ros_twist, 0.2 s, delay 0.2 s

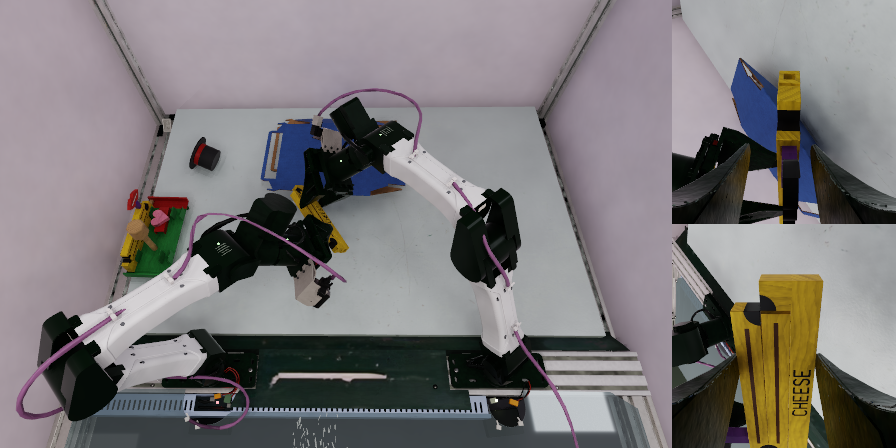R 325 85 182, 0 74 -67, 40 -61 -68, 55. L 227 59 194, 28 -70 -66, -31 58 -75, 45. Camera -163 11 941, 49 3 -87, 0 -100 -3

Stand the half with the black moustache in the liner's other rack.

right_twist: {linear: {x: 0.000, y: 0.000, z: 0.000}, angular: {x: 0.00, y: 0.00, z: 0.00}}
right_gripper: {position: 0.014}
left_twist: {linear: {x: -0.001, y: 0.001, z: 0.003}, angular: {x: 0.01, y: -0.02, z: 0.01}}
left_gripper: {position: 0.046}
